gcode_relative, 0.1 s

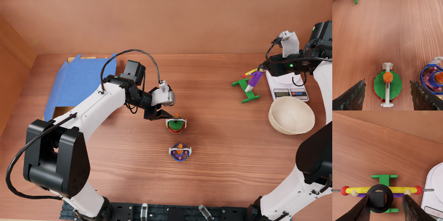R 511 -335 217, 63 22 -75, 32 -95 0, 35. L 344 28 157, -1 -77 -64, -100 1 0, 49. Camera 49 6 752, 44 5 -90, 3 -100 -4

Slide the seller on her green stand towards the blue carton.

T1 G91 G1 X0.6 Y0.7 Z-0.3 A0.0 B0.0 C0.0 S34.0
T2 G91 G1 X0.0 Y0.0 Z0.0 A0.0 B0.0 C0.0 S49.6
